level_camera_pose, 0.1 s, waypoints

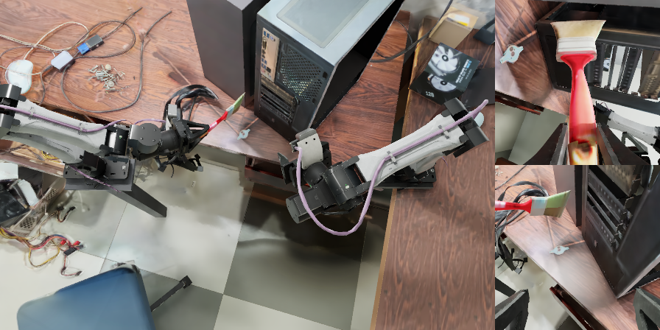R 115 757 281, -38 51 77, 90 0 44, 74. L -126 819 363, 83 33 44, 25 -94 23, 19. Camera 979, -1 95 30, 100 1 0
R529689320462551577590500544074 L468705341583533544525406523019

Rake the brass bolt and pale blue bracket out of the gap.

R529689320462551577590500544075 L470705342583533544525406523000
